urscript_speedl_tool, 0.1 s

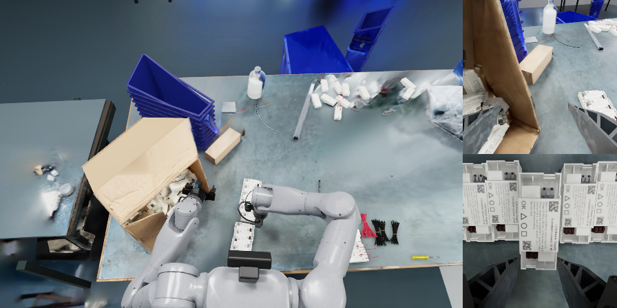R 124 1306 448, 0 100 0, 20 0 98, 37. L -129 1149 552, 18 56 81, 98 1 -22, 78. Camera 1358, -1 85 53, 100 1 0

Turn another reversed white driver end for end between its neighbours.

speedl(in_tool([0.000, 0.027, 0.010, -0.02, -0.01, -0.02]), a=5) # right
rq_move(178) # right
speedl(in_tool([0.000, 0.000, 0.000, 0.00, 0.00, 0.00]), a=5) # left
rq_move(0) # left
